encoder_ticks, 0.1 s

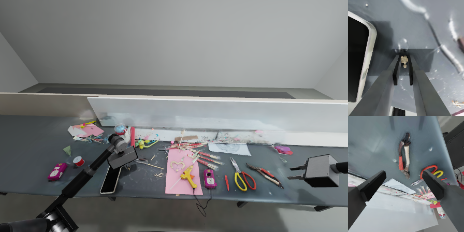R joints 96 -53 -51 -95 54 113 117, 434 -630 134, 31 29 -91, -68 73 0, 60. L joints -105 -82 126 -102 -16 108 -70, 530 299 12, 0 -1 -100, 51 -86 1, 11. Torso joints 552. Base. Camera 139 1 770, 77 0 -63, 0 -100 0
3145,1442,1468,970,2659,3329,3377,60,855,1113,3485,893,1865,3280,1250,11,552,0,0,2048

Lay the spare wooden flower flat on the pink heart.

3145,1442,1468,970,2659,3329,3377,60,855,1113,3485,890,1865,3288,1250,0,552,0,0,2048
